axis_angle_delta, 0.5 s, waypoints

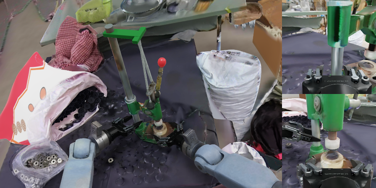R 707 211 47, 67 67 -32, 70 -71 0, 91. L 744 322 71, 76 -56 -33, -59 -81 0, 53. Camera 6 35 1012, 67 22 -71, 12 -98 -18

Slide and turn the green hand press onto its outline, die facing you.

right position: 0.0 0.0 -0.1; rotation: -1.00 0.04 -0.07 0.2; gripper: 9.2
left position: -0.8 -0.5 0.2; rotation: -0.01 -0.01 1.00 30.1; gripper: 5.4
